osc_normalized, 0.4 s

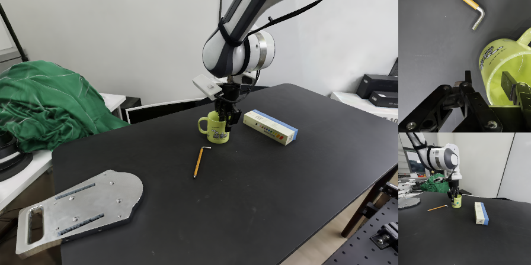R 609 -43 77, 0 0 -100, 99 -15 0, 44. Camera 127 380 471, 69 -46 -56, -54 -84 2

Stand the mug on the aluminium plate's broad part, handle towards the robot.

[-0.003, 0.001, -0.004, 0.000, 0.000, 0.000, 0.91]
